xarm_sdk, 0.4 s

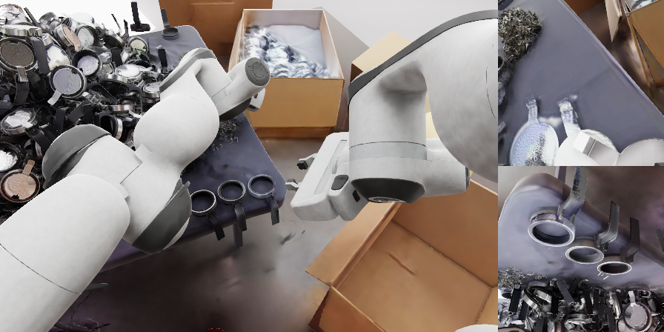R 420 -116 186, 37 73 -58, -89 46 0, 44. L 827 77 45, 56 39 -73, -1 -88 -48, 76. Camera 32 -32 696, 62 2 -78, 2 -100 -1
right.set_servo_cartesian([420.1, -115.7, 186.2, 179.8, 54.8, -117.4])
right.set_gripper_position(483)
left.set_servo_cartesian([827.0, 76.7, 44.6, -146.8, -29.1, -18.4])
left.set_gripper_position(832)

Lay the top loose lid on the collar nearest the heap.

right.set_servo_cartesian([420.5, -116.8, 185.4, 179.6, 55.0, -117.7])
right.set_gripper_position(488)
left.set_servo_cartesian([825.6, 74.8, 39.6, -146.9, -29.3, -18.1])
left.set_gripper_position(833)
